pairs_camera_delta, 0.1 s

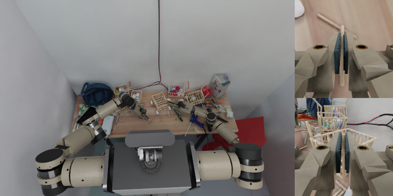R 156 33 1307, -83 -28 47, 49 -78 39, 4. L -3 151 1338, 50 54 67, -22 83 -51, 3. Camera 1267, -2 -52 -85

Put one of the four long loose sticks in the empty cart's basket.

R: position x=+0 y=+0 z=+0 grip=-2 | L: position x=+2 y=-7 z=-4 rotation rx=+0.0 ry=-0.1 rz=-1.1 grip=-3
